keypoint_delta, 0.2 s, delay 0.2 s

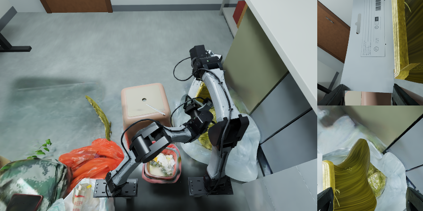R 268 596 557, 58 68 46, 78 -30 -54, 77. L 167 714 509, -16 4 99, 67 74 8, 49. Camera 1297, 0 84 55, 100 0 0

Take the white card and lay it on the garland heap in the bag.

R472535513538480500510482487 L550543495472481503502475494
